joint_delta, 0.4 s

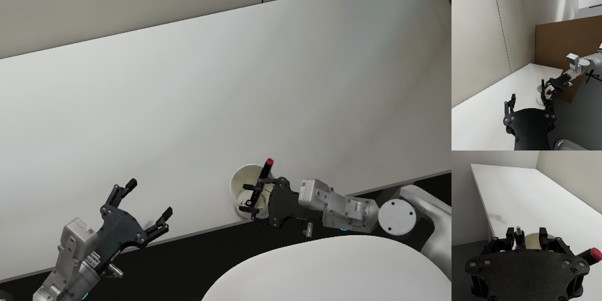R joints 16 45 -43 -94 25 -9 28, 402 -30 136, 39 88 -26, 92 -35 19, 33. L joints 10 58 17 -114 -45 -6 -20, 396 145 241, 66 -74 -13, -75 -66 1, 70. Camera 106 70 1125, 37 -7 -93, -18 -98 0

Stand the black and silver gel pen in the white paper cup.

R484541517464524499503512 L500500500500500500500501
